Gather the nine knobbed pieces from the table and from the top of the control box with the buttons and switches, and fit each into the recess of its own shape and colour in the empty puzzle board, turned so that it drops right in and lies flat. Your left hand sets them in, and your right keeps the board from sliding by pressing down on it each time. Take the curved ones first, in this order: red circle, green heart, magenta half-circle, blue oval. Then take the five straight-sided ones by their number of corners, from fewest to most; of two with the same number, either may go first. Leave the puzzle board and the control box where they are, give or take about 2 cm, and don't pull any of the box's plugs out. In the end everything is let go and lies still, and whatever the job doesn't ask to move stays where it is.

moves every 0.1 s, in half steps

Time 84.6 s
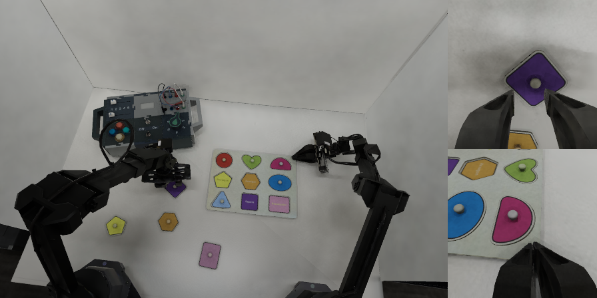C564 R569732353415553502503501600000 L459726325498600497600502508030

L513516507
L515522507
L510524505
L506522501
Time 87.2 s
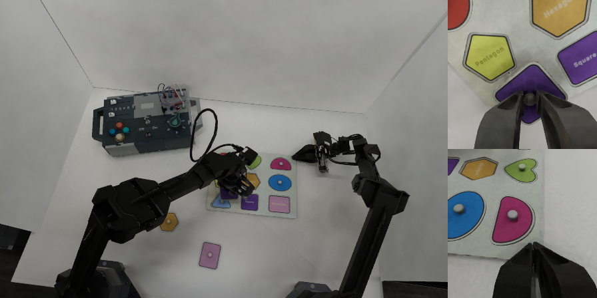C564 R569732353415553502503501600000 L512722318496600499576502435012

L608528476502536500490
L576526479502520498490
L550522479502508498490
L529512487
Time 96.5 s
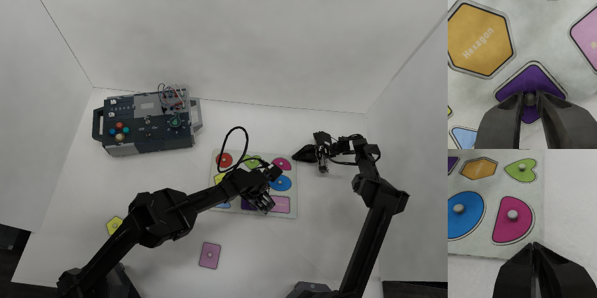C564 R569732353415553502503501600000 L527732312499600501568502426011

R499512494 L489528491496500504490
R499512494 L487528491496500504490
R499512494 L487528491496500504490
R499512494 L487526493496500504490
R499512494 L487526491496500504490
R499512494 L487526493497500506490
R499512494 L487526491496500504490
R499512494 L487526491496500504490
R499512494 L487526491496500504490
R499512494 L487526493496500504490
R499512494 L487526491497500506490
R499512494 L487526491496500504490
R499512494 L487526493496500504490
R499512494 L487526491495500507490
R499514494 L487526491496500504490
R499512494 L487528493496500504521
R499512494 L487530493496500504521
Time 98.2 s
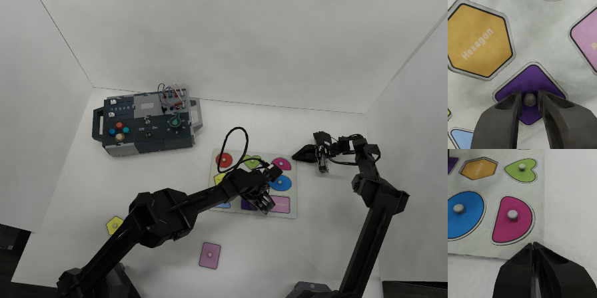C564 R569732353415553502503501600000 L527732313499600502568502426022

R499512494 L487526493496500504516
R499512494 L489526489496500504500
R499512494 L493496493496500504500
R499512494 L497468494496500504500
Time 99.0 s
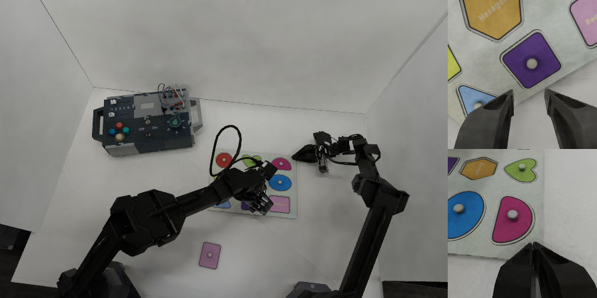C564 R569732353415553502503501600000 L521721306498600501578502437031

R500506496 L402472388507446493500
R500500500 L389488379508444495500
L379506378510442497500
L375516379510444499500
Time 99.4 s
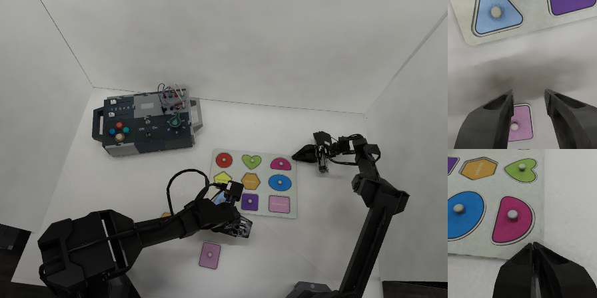C564 R569732353415553502503501600000 L503717286502600508596501472031

L392532393508456501500
L407546408506466503500
L442554435502482504500
L470556452501496506500
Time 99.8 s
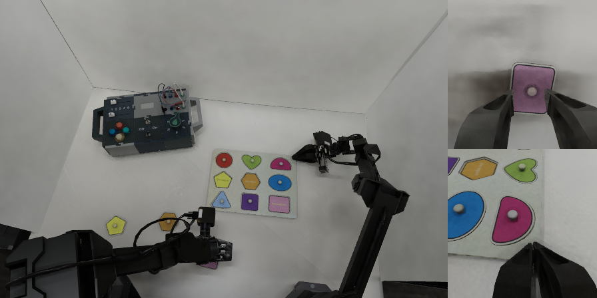C564 R569732353415553502503501600000 L492722271503599512600498492031

L480544476499502508500
L479532486499502508500
L477524494499500508500
L477522494497500508500
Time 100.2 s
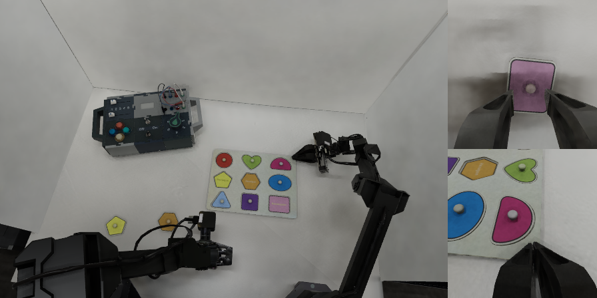C564 R569732353415553502503501600000 L492724270503599513600498491031

L477522494497500510500
L477522494497500510500
L478520496499500508500
L479520494499500508500
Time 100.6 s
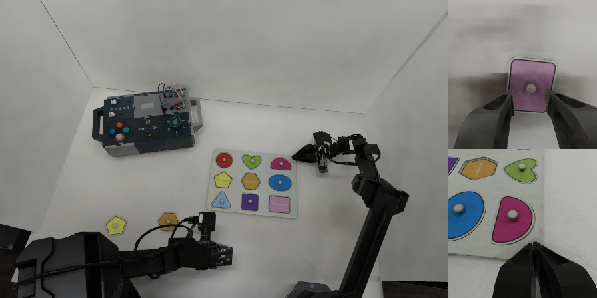C564 R569732353415553502503501600000 L492724270503599513600498491031

L479520494497500508500
L477520494497500508500
L478520496497500508500
L478520496499500508500
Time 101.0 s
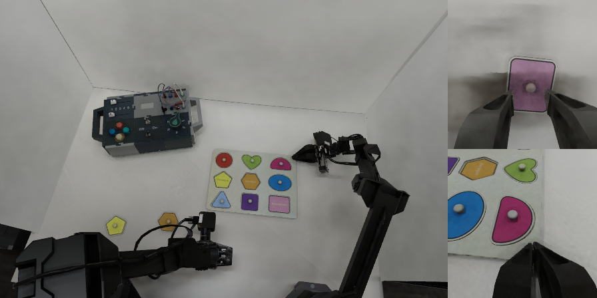C564 R569732353415553502503501600000 L492724269503599512600498491031

L478518496499500508500
L478520496499500510500
L478518496497500510500
L480518496497500508500
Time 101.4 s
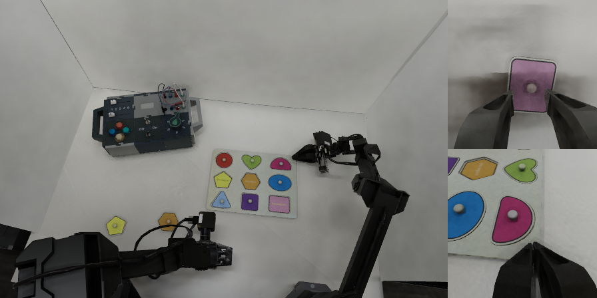C564 R569732353415553502503501600000 L492724269503599512600498491031

L480520496497498508500
L480518496499500508500
L480518496499500508500
L486528495499500508500
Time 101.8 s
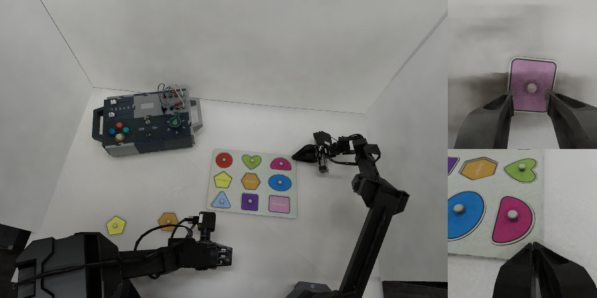C564 R569732353415553502503501600000 L492724269503599513600498491031

L492536495499498508500
L493546493499500508500
L495546494499500506500
L492546495499500506500
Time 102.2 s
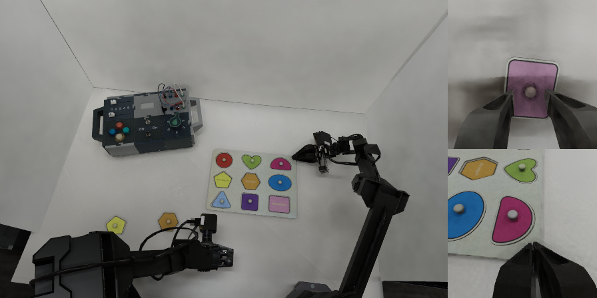C564 R569732353415553502503501600000 L493729269502599513600499491031

L488544497499500506500
L486542495499500506500
L484538495499500506500
L484530495499500508468
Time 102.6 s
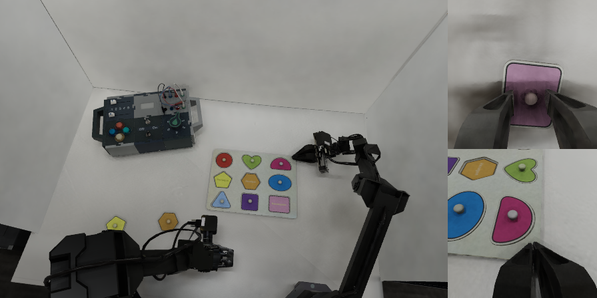C564 R569732353415553502503501600000 L493733269502599513600499491024

L482524496497500508468
L484518495499500506482
L482518496499500508489
L484518495499500508489
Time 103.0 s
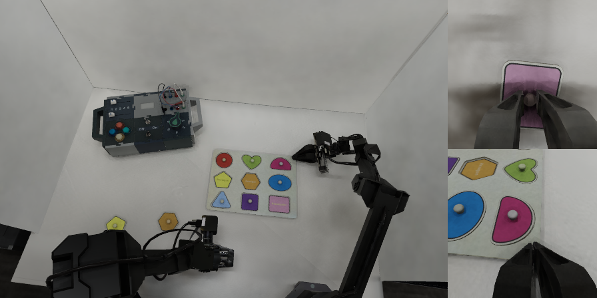C564 R569732353415553502503501600000 L493733269503599513600499491012

L481518494497500508489
L490492497499500506490
L492466499499500506490
L505450508499508506490
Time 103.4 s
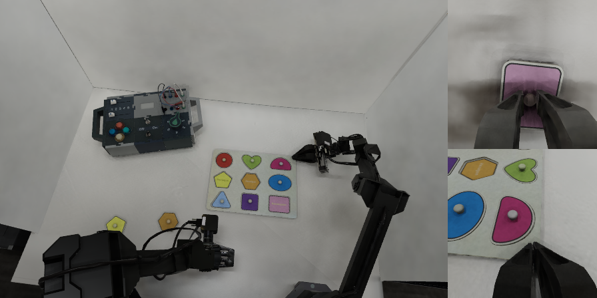C564 R569732353415553502503501600000 L494729269502599512599500490012

L515450515498514504490
L537468537498536504490
L555484559498554504490
L578494581498568502490
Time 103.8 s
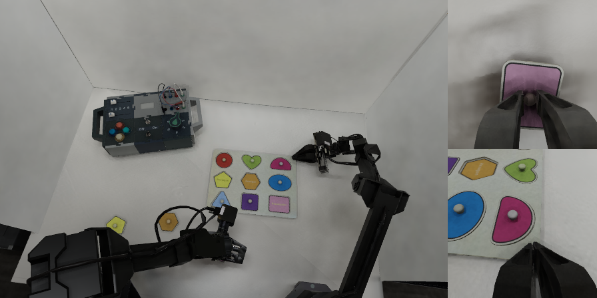C564 R569732353415553502503501600000 L504721276505599512592500461012

L588504591498576502490
L599512596498580502490
L601514595498580502490
L603514595496580502490
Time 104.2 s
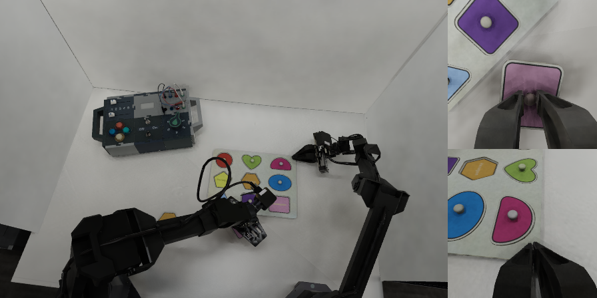C564 R569732353415553502503501600000 L523720292511599508558500419012

L605514597496582502490
L601520595494576503490
L599524594494572503490
L585532571496554502490
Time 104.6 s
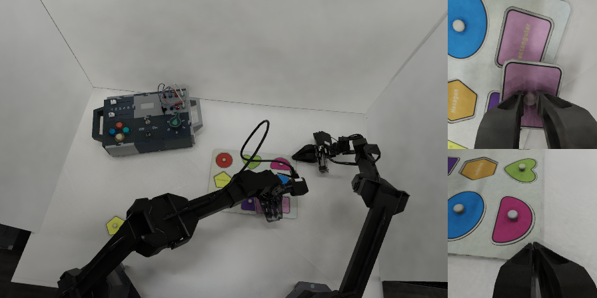C564 R569732353415553502503501600000 L542721308512599501512499401012

L571538550496536500490
L550540520496518500490
L534538497496506500490
L521530488
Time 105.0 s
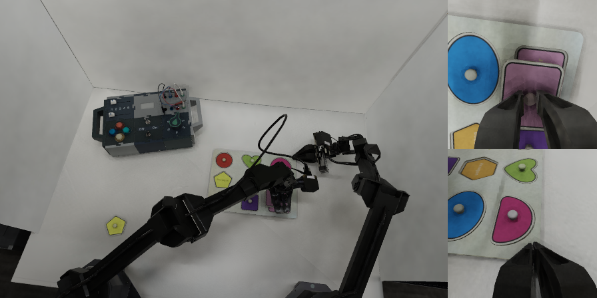C564 R569732353415553502503501600000 L551727313512599498501498400012

L515522485
L507516487
L503512494
L500510496
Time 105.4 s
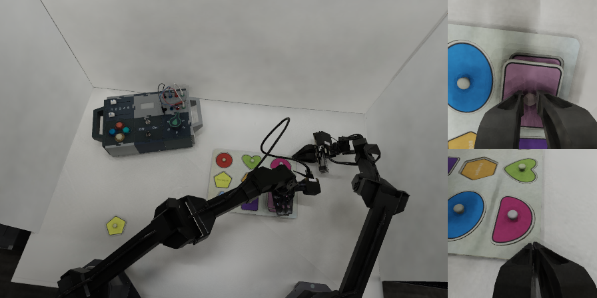C564 R569732353415553502503501600000 L552728312512599498500498400012

L500510496
L500510496
L500510496
L500510496
L500510496
L500510496
L500512496
L500510496
L500510496
L500510496
R500508496 L503512492
R501514492 L505516486498496502490
R501512494 L507522483498494502490
R499512494 L507522483
R499512494 L505520492
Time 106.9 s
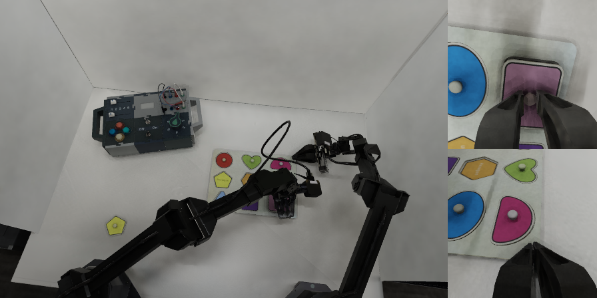C564 R569732353415553502503501600000 L553729310511599498503498400012

R499512494 L500522496
R499512494 L500520496
R499512494 L500520498
R499512494 L500516496
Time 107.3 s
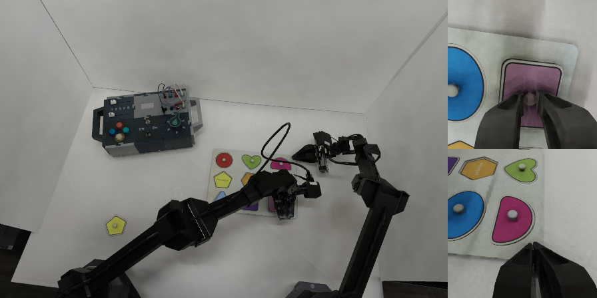C564 R569732353415553502503501600000 L553731310511599498503498400012

R499512494 L500512498
R499512494 L500510498
R499512494 L500510498
R499512494 L498510498
R499512494 L498510498
R499512494 L498510498
R499512494 L500510496
R499512494 L498510498
R499512494 L500510496
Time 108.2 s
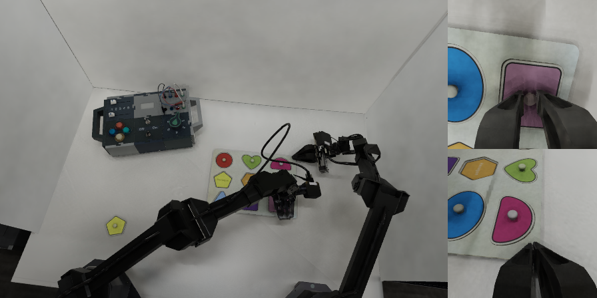C564 R569732353415553502503501600000 L553732310511599498503498400012

R499512494 L500510496
R499512494 L500510496
R499512494 L500508496
R499512494 L500508496
R499512494 L500508496
R499512494 L500508496
R499512494 L500508498
R499512494 L500506498
R499512494 L498506498
R499512494 L496506498
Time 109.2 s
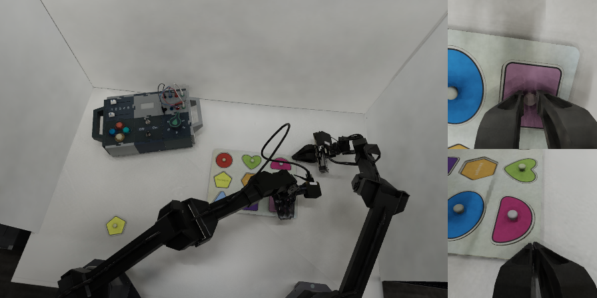C564 R569732353415553502503501600000 L554732310512599498503498400012

R499512494 L498504496
R499512494 L498506498500500500521
R499512494 L496508498500500502521
R499512494 L496506496498500502515
R499512494 L492504503
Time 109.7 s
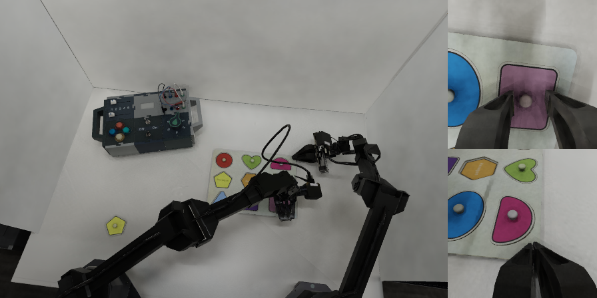C564 R569732353415553502503501600000 L554732309512599498503498400030

R499512494 L495474507
R499512494 L499442506
R499512494 L482430506
R499512494 L468418507504502496500
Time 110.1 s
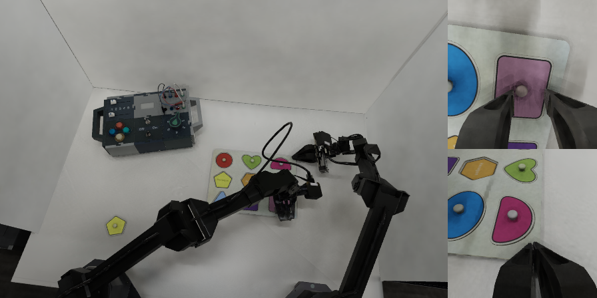C564 R569732353415553502503501600000 L552728308509600496503496400030

R499512494 L426420501503508492500
R499512494 L387430498503512492500
R500506496 L355444497503516490500
R500500500 L339458496503520490500
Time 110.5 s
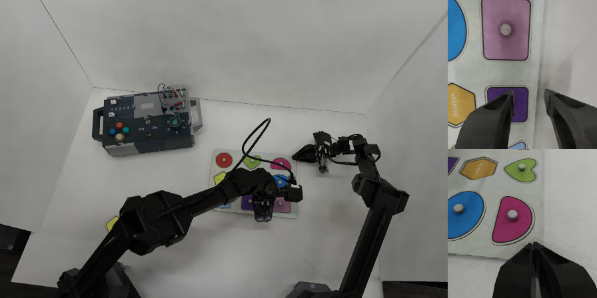C564 R569732353415553502503501600000 L533720305513599496492497400030

L334470489503524490500
L332480483501524490500
L331486479499526490500
L331488479499526490500
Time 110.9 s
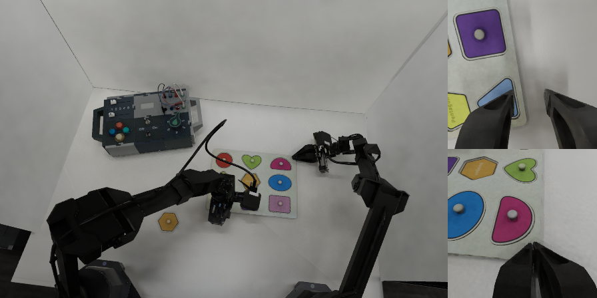C564 R569732353416553502503501600000 L504717301518598493472498404030

L331494477497526490500
L331498473497524490500
L331500471495524492500
L332502467493524493500
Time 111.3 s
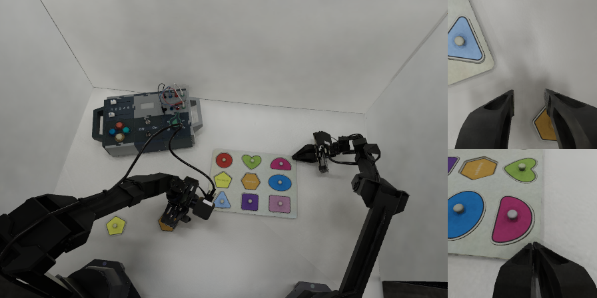C564 R569732353416554502503502600000 L476716298522597489454500411030

L332504465491526493500
L334506463491526493500
L336510460490524495500
L340510458490524495500
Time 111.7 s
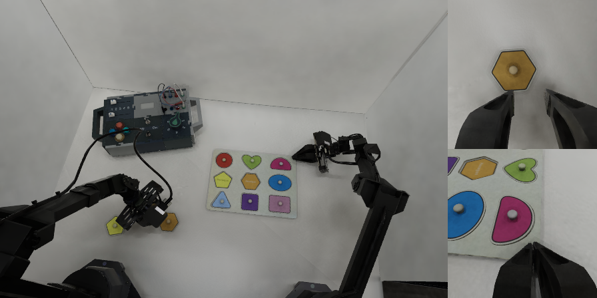C564 R569732353416554502503502600000 L448716294524595483438502422030

L341514454490520495500
L343518452490518495500
L364526458490512497500
L384532462488506497500
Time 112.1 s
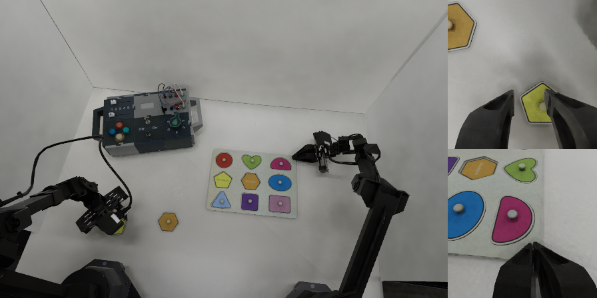C564 R569732353416554502503502600000 L422719291524595479430502429030

L431538472490504497500
L463540487492500497500
L487530491494502499500
L495516488494500499500
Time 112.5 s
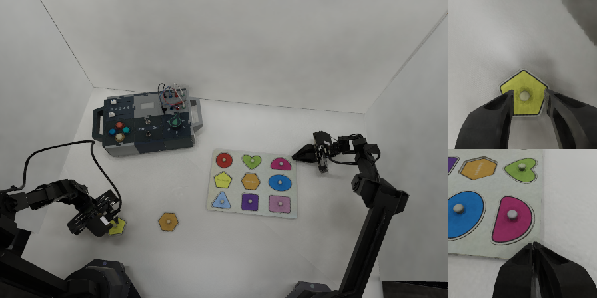C564 R569732353416554502503502600000 L415724290524594477429501430030

L499508484494500497500
L501504484494500497500
L501504484494500497500
L501504484494498499500
L499504484494500499500
L499504486
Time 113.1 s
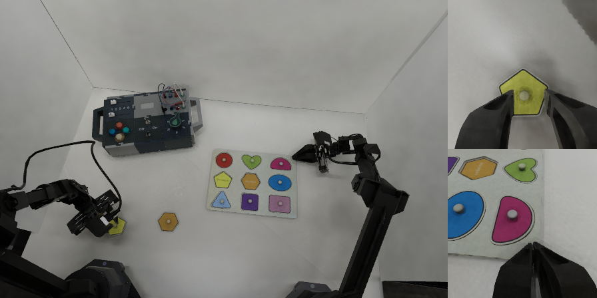C564 R569732353416554502503502600000 L415725290524594477429501430030

L501504484494500497500
L501504484494498497500
L501504484494498497500
L501504484494500497500
L501504484494500497500
L500504482494500497500
L501504484494498497500
L501512492494498497500
L500520502494498499500
L500526502494500499500
